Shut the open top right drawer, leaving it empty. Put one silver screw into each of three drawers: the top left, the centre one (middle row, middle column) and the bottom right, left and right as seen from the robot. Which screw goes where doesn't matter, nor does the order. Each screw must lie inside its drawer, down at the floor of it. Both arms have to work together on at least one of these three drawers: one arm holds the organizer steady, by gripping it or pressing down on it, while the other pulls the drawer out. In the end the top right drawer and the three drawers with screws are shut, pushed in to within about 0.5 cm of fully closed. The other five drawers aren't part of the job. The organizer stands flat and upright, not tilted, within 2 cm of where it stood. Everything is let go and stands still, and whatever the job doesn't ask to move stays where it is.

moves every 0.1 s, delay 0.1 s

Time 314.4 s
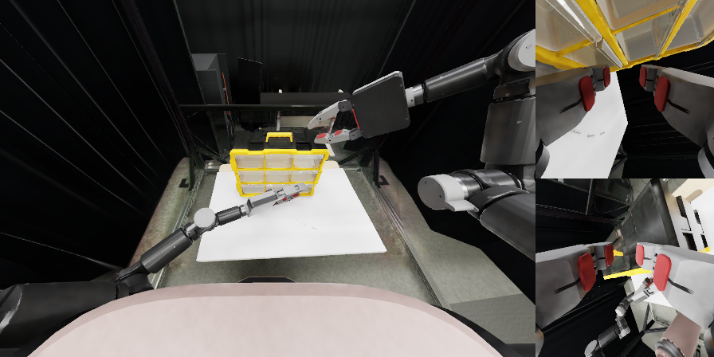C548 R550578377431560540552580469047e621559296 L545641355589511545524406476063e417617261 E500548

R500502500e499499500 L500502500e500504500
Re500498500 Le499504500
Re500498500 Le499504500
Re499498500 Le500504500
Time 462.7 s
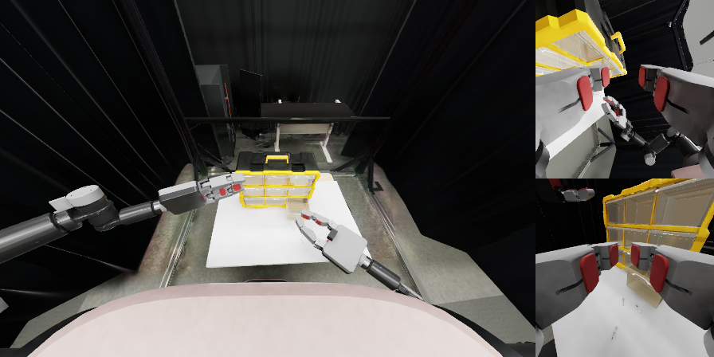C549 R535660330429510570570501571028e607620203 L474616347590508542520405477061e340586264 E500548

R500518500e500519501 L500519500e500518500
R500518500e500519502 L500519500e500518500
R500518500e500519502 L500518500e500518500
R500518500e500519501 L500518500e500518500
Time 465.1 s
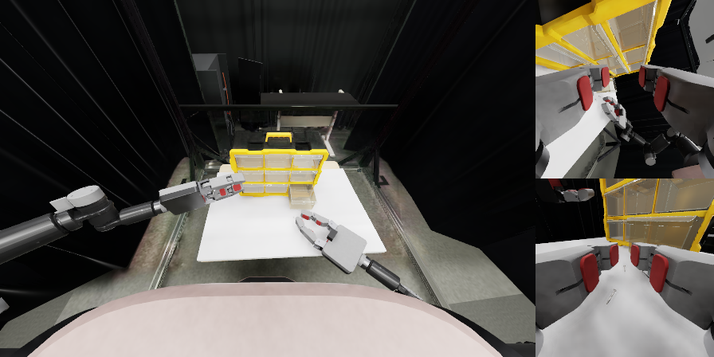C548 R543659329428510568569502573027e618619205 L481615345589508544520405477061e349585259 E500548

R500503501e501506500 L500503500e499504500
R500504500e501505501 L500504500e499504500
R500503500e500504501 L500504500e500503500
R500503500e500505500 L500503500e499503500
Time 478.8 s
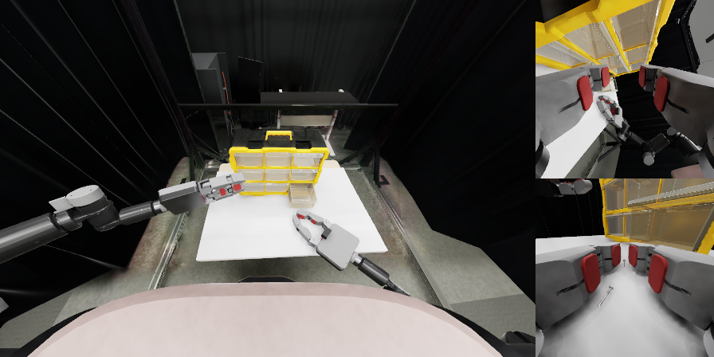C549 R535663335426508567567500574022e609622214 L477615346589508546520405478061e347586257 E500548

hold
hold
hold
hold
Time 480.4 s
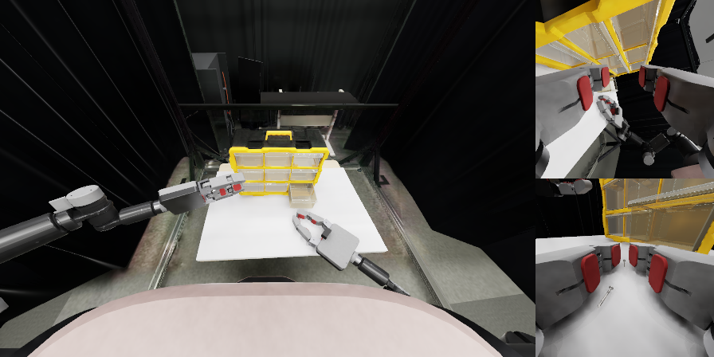C549 R535663335426508567567500574022e609622214 L477615346589508546520405478061e347586257 E500548

hold
hold
hold
R500501500
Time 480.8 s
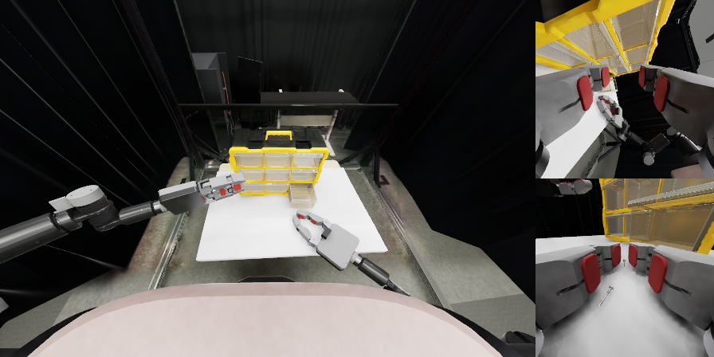C549 R535663335426508567567500574022e609622214 L477615346589508546520405478061e347586257 E500548

R500502500
R500502501
R499503501
R499503500
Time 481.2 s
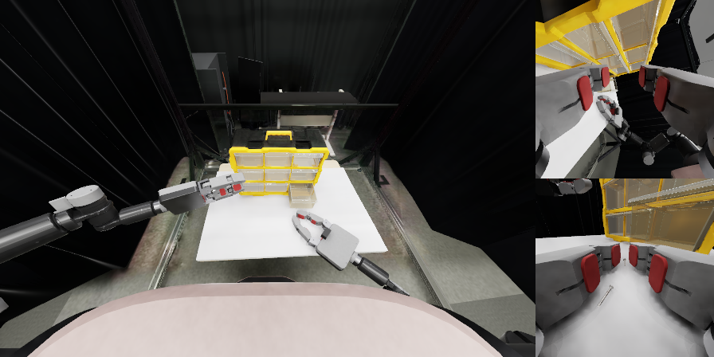C549 R535664335426508567567501574022e609623214 L477615346589508546520405478061e347586257 E500548

R500502500
R500503500
R500503500
R500503500
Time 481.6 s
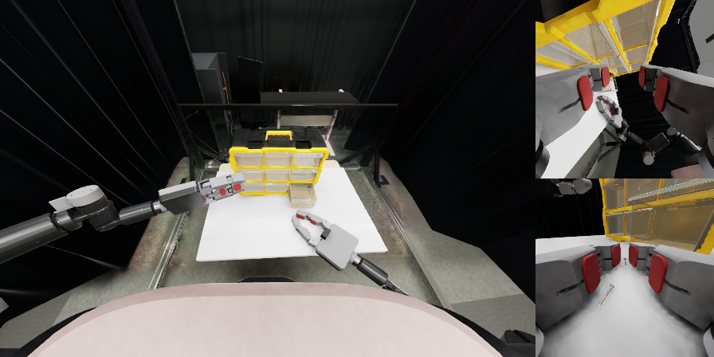C549 R535664335426508567567502574022e608623215 L477615346589508546520405478061e347586257 E500548

Re494501502
Re494501501
hold
hold
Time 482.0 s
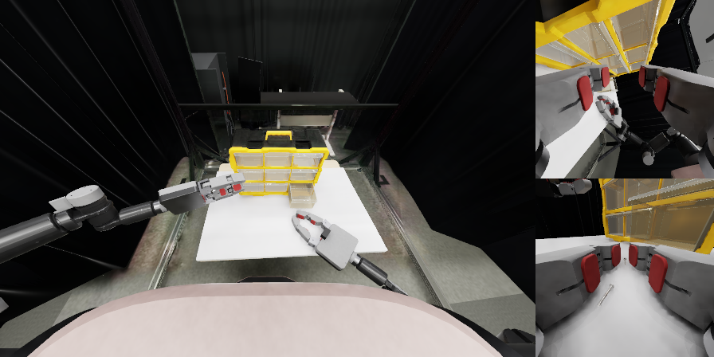C549 R535664335426507567567502574022e607623215 L477615346589508546520405478061e347586257 E500548

hold
R500501500500500500493
R500501500500500500493
hold
hold
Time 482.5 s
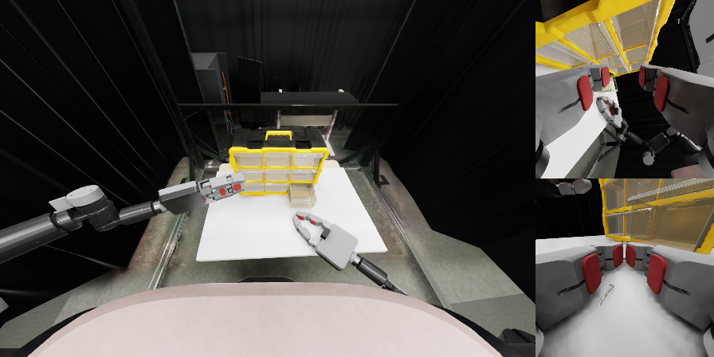C549 R535664335426507567567502574015e607623215 L477615346589508546520405478061e347586257 E500548

hold
R500501500500500500496
R500501500500500500495
hold
hold
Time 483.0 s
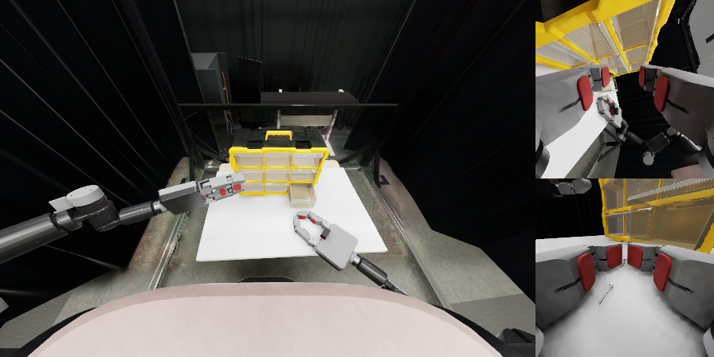C549 R535664335426507567567502574008e607623215 L477615346589508546520405478061e347586257 E500548

hold
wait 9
R500499500
R501498500
R500498500
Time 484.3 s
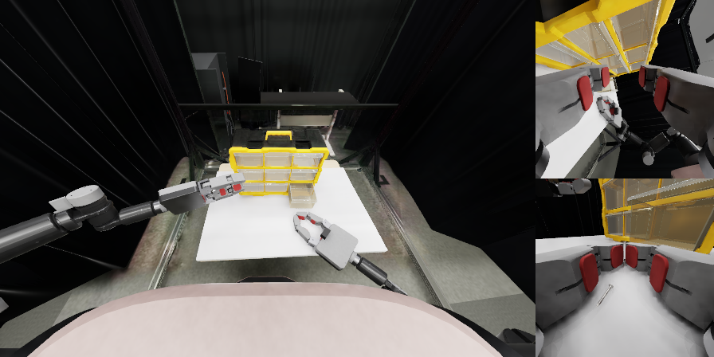C549 R535664335426507567567501574008e607623215 L477615346589508546520405478061e347586257 E500548

R500498500
R500497500
R500495500
R500495500
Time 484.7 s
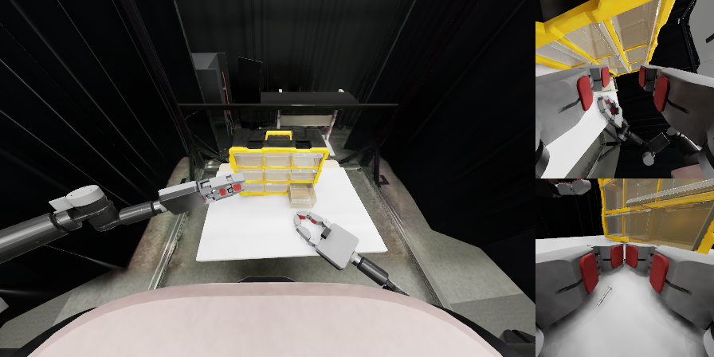C549 R535663335426508567567501574008e607623214 L477615346589508546520405478061e347586257 E500548

R500495500
R500497499
hold
hold
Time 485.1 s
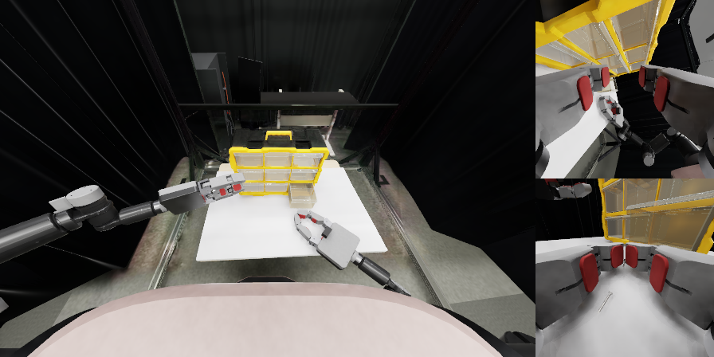C549 R535661335426508567567501574008e608622213 L477615346589508546520405478061e347586257 E500548

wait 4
R500501500500499499500
R501501499
R502500498501499497500
R503500497500498496500
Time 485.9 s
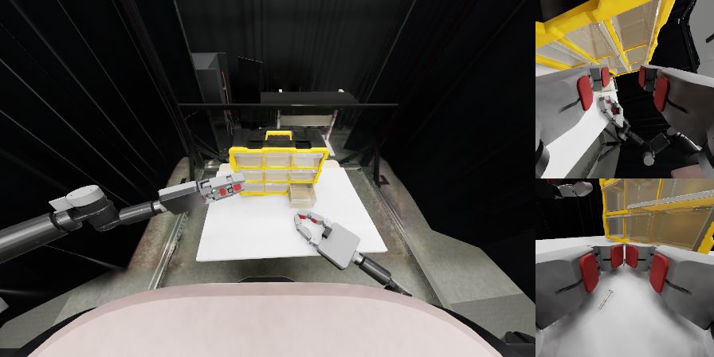C549 R536662335426509566566500575008e609622213 L477615346589508546520405478061e347586257 E500548

R504500496500497496500
R504500496500496495500
R504501496500496495500
R504500495501497495500
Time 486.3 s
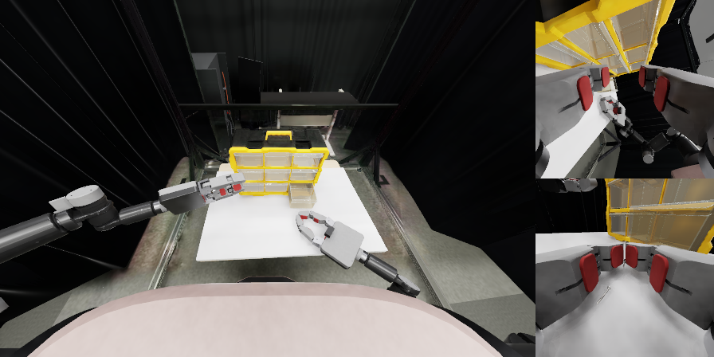C549 R537661333423514563563496578008e614621213 L477615346589508546520405478061e347586257 E500548

R505500495500497495500
R505500495500496495500
R505501496500496494500
R504501496500497494500
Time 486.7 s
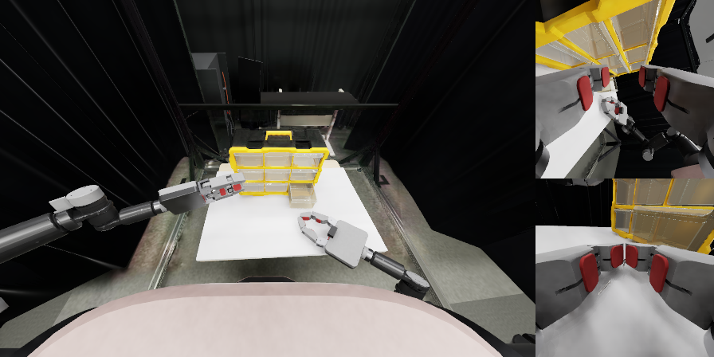C549 R539661331421519559558491581008e621620213 L477615346589508546520405478061e347586257 E500548

R504500495501496495500
R505500495500496495500
R505501496500496494500
R505500495501496494500
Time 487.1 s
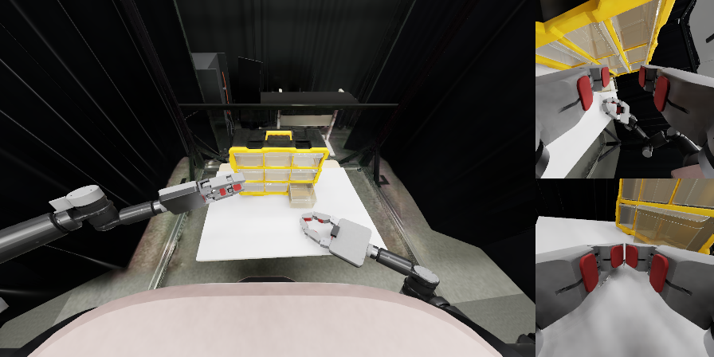C549 R541661329420526554553487584008e627618215 L477615346589508546520405478061e347586257 E500548

R505501495500497494500
R504500496500497495500
R504500495500496495500
R505501495500496494500e521491507
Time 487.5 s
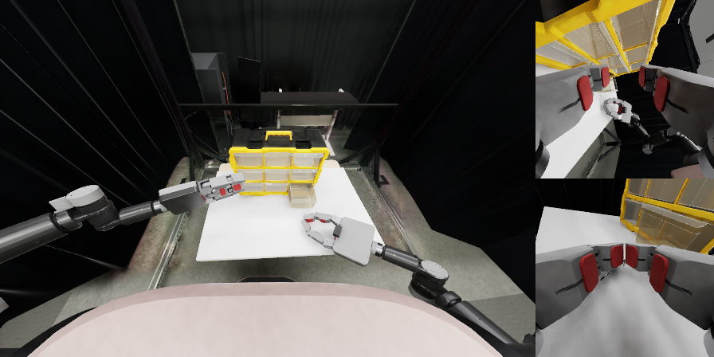C549 R543661327420532550547483586008e634615216 L477615346589508546520405478061e347586257 E500548

R505501495501496494500
R504501495500496495500
R504500495500496495500
R505500495501496494500
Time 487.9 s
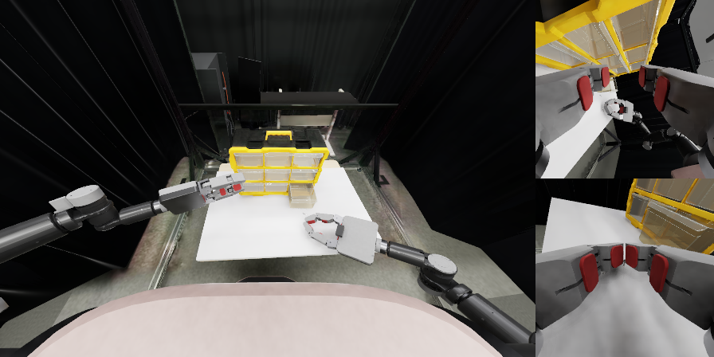C549 R545661325420538546541479589008e641611219 L477615346589508546520405478061e347586257 E500548

R503501497500498496500
R503501498500498497500
R504500497500497496500
R503500497500498496500
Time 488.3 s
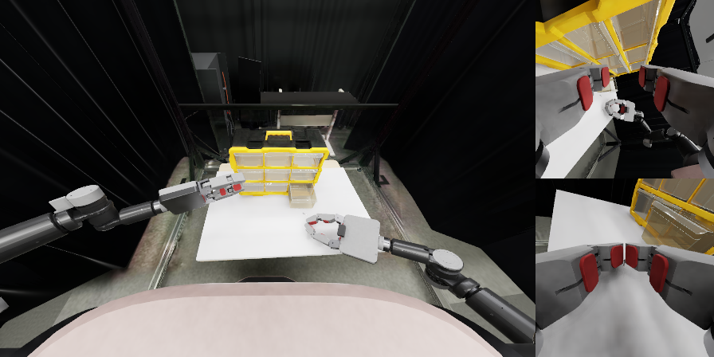C549 R547661324420543543536477590008e646608222 L477615346589508546520405478061e347586257 E500548

R502501497501498497500
R503501497500497497500
R503501498500497497500e512491509
R502500499500498497500
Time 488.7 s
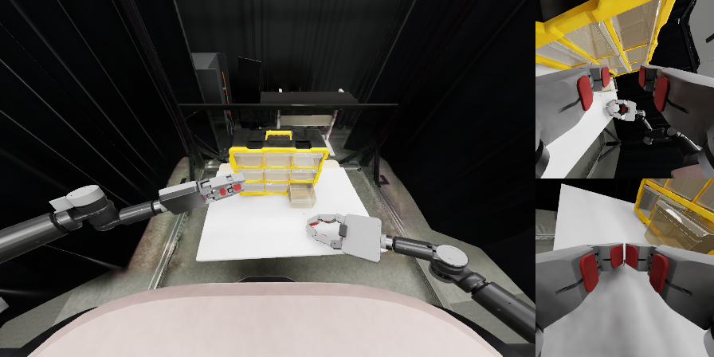C549 R548661323421547540532475592008e649606224 L477615346589508546520405478061e347586257 E500548

R502501497
R502501498501499498500e503497502
R502501498500498497500
R502500498500498497500
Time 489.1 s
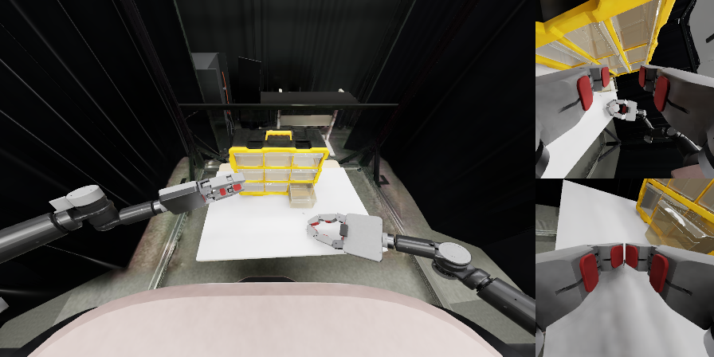C549 R549661322422549538529474592008e652603226 L477615346589508546520405478061e347586257 E500548

R502500499
hold
R501501499500499499500
R501501498500498498500
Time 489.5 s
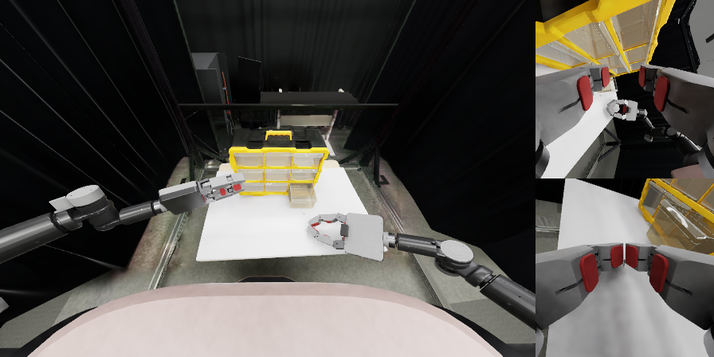C549 R549661321422551537527473593008e654601228 L477615346589508546520405478061e347586257 E500548

R501501498
R502500499500499498500
R501500499
R501501499500499498500
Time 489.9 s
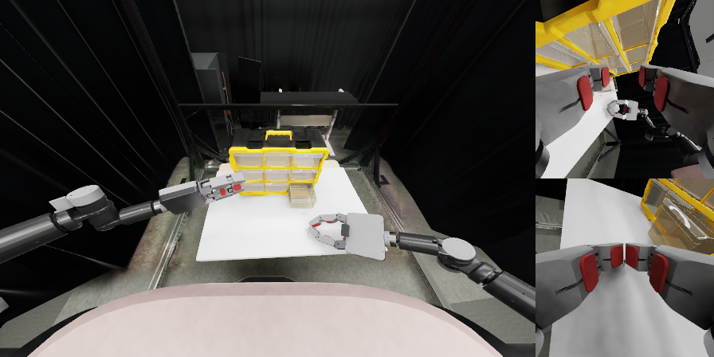C549 R550661321423553536525473593008e656600229 L477615346589508546520405478061e347586257 E500548

R502501498500498498500
R502500499
R501501499
R501501499500500499500
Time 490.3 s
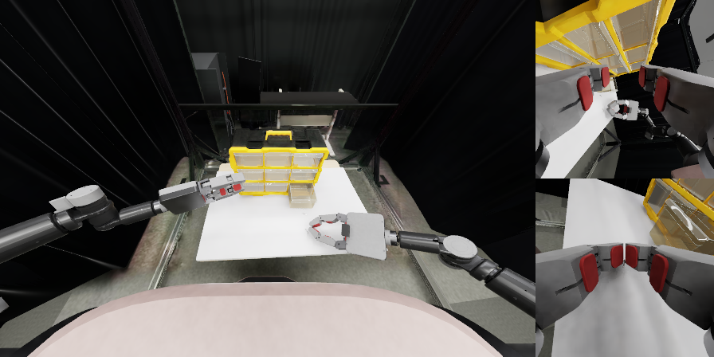C549 R550661320423554534522472593008e657598231 L477615346589508546520405478061e347586257 E500548

hold
hold
hold
hold
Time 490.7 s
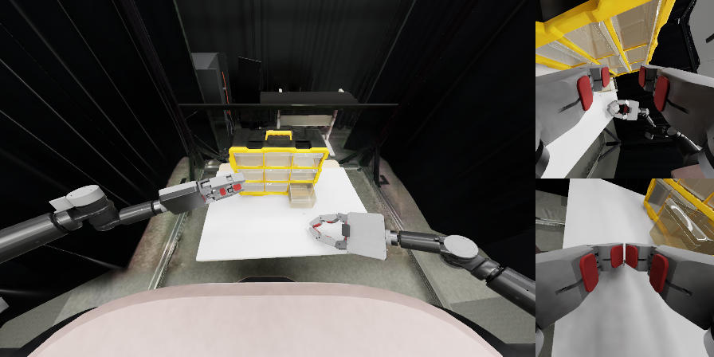C549 R551661320424555534522472593008e657598231 L477615346589508546520405478061e347585257 E500548

Re499499501 L500498500e500497500
Re498498501 L500495500e500494500
Re496497500 L500494500e500493499
Re495496499 L500493500e501492499
Re493494499 L500494500e502492498
